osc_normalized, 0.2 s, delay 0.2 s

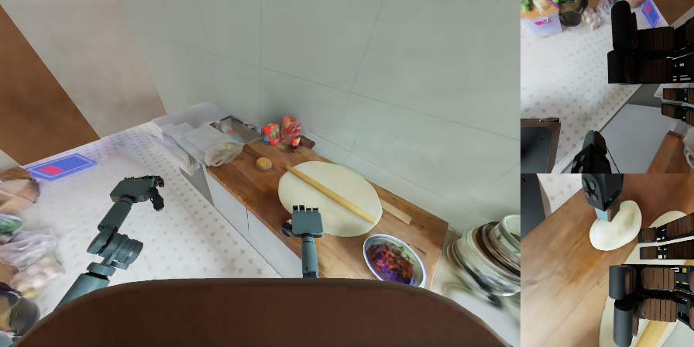R 443 -157 25, 6 -5 -100, -86 51 -7, 48, tips -73 -71 110, -81 -127 117, -60 -143 115, -14 -82 62, 5 -92 53. L 501 428 123, -11 2 -99, 87 49 -9, 111, tips -77 58 117, -102 181 108, -78 195 104, -12 82 61, 8 91 52. Base. Camera 60 2 717, 71 -1 -71, 0 -100 0

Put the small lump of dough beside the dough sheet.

[0.000, 0.000, 0.078, 0.005, 0.001, 0.000, 0.07, 0.000, 0.000, 0.000, -0.009, -0.018, 0.002, -0.009, -0.019, 0.000, 0.000, 0.000, 0.000, 0.000, 0.000, 0.000, 0.000, 0.000, 0.000, 0.000, 0.000, 0.000, -0.52, 0.000, 0.000, 0.000, 0.000, 0.000, 0.000, 0.000, 0.000, 0.000, 0.000, 0.000, 0.000, 0.000, 0.000, 0.000, 0.000, 0.000, 0.000]
